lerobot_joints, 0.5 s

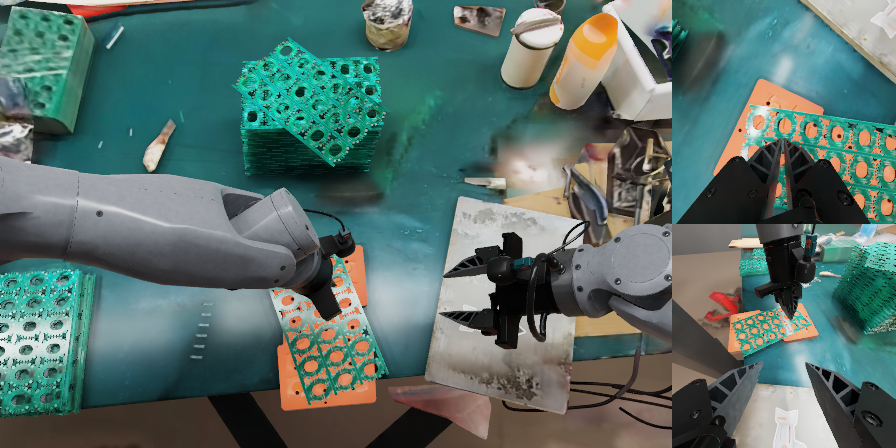R joints 15 -28 -60 -99 56 -15 35, 335 -162 125, 5 73 -68, 100 -7 0, 50. L joints 11 -62 28 -99 -101 40 25, 356 11 35, 15 -21 -97, -82 -57 0, 3. Camera 101 -39 858, 40 5 -92, 12 -99 0
{"right_j1.pos": 15.0, "right_j2.pos": -27.6, "right_j3.pos": -60.3, "right_j4.pos": -99.0, "right_j5.pos": 56.2, "right_j6.pos": -15.5, "right_j7.pos": 34.7, "right_grip.pos": 60, "left_j1.pos": 11.4, "left_j2.pos": -61.5, "left_j3.pos": 27.9, "left_j4.pos": -98.7, "left_j5.pos": -101.5, "left_j6.pos": 39.9, "left_j7.pos": 24.9, "left_grip.pos": 3}

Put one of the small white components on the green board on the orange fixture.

{"right_j1.pos": 15.0, "right_j2.pos": -27.6, "right_j3.pos": -60.3, "right_j4.pos": -99.0, "right_j5.pos": 56.2, "right_j6.pos": -15.5, "right_j7.pos": 34.7, "right_grip.pos": 60, "left_j1.pos": 11.1, "left_j2.pos": -62.6, "left_j3.pos": 29.3, "left_j4.pos": -97.9, "left_j5.pos": -101.7, "left_j6.pos": 38.6, "left_j7.pos": 24.4, "left_grip.pos": 0}
